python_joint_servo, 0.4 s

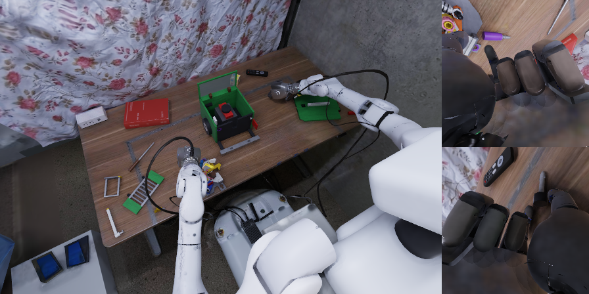R joints -15 -42 -45 -51 -132 20 -29, 731 -380 19, 77 -45 -45, -47 -88 8, 33, tips -64 -140 232, -63 -183 231, -25 -142 141, -5 -144 132, 11 -151 128. L joints 80 47 -10 -137 56 -2 -47, 429 261 131, 1 16 -99, 100 5 2, 27, tips -70 146 215, -70 184 219, -35 149 126, -22 154 116, -3 163 109. Camera 30 341 963, 46 -23 -86, -45 -89 0
right.servo_j([-0.255, -0.741, -0.788, -0.898, -2.300, 0.341, -0.508])
right.gripper.move(0.033)
right.move_thumb(-0.064, -0.140, 0.232)
right.move_index(-0.063, -0.183, 0.231)
right.move_middle(-0.025, -0.142, 0.141)
right.move_ring(-0.005, -0.144, 0.132)
right.move_little(0.011, -0.151, 0.128)
left.servo_j([1.390, 0.828, -0.178, -2.385, 0.970, -0.031, -0.827])
left.gripper.move(0.027)
left.move_thumb(-0.070, 0.146, 0.215)
left.move_index(-0.070, 0.184, 0.219)
left.move_middle(-0.035, 0.149, 0.126)
left.move_ring(-0.022, 0.154, 0.116)
left.move_little(-0.003, 0.163, 0.109)

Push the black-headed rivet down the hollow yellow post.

right.servo_j([-0.233, -0.719, -0.791, -0.862, -2.306, 0.321, -0.526])
right.gripper.move(0.024)
right.move_thumb(-0.063, -0.143, 0.232)
right.move_index(-0.063, -0.182, 0.230)
left.gripper.move(0.029)
left.move_index(-0.070, 0.183, 0.219)
